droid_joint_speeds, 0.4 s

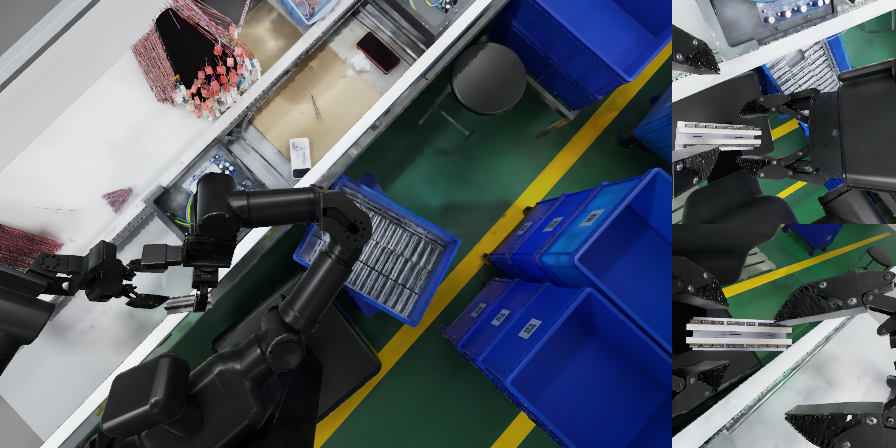R joints 59 -107 -92 -127 -149 75 -4, 207 -93 946, -19 66 -72, 78 -35 -52, 28. L joints 32 166 58 -98 101 34 -70, 278 -67 983, -49 -36 -79, -86 34 38, 41. Camera 70 -437 1828, 7 -6 -100, -63 -77 0

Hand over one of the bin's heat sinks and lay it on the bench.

[0.00, 0.00, 0.00, 0.00, 0.00, 0.00, 0.00, 1.00, 0.10, 0.09, 0.02, 0.11, -0.21, 0.08, -0.50, 0.50]
